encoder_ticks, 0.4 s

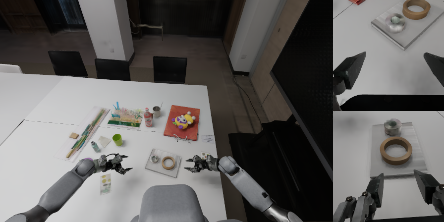R joints -47 22 8 114 36 -26 -45, 440 -135 116, 32 71 -63, 94 -32 12, 51. L joints 114 6 -65 -106 -59 4 38, 457 253 133, 40 -68 -61, -89 -45 -9, 88. Camera -48 10 1161, 69 -1 -72, -2 -100 0
1519,2298,2140,3344,2457,1747,1539,51,3346,2116,1308,844,1376,2089,2485,88

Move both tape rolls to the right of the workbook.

1693,2395,2005,3279,2351,1715,1414,50,3419,2307,1291,883,1299,2070,2429,88
